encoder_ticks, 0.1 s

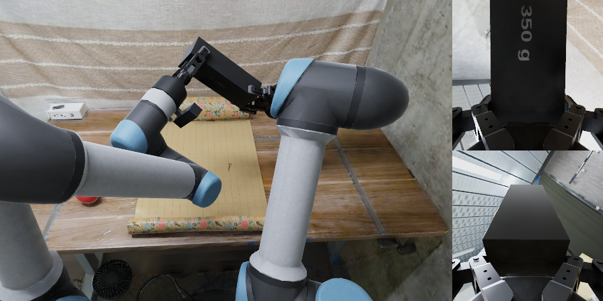R joints -201 -52 79 16 -43 -162, 504 -107 381, -21 86 46, 52 50 -70, 74. L joints -223 -82 127 -239 -79 137, 524 10 478, 83 -51 24, 51 50 -70, 74. Camera -203 -12 817, 74 -5 -67, -7 -100 0
-240,1452,2944,2232,1558,206,74,-491,1110,3491,-668,1150,3603,74

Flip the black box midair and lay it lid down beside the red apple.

-233,1464,2935,2241,1558,108,51,-456,1150,3472,-730,1063,3651,51
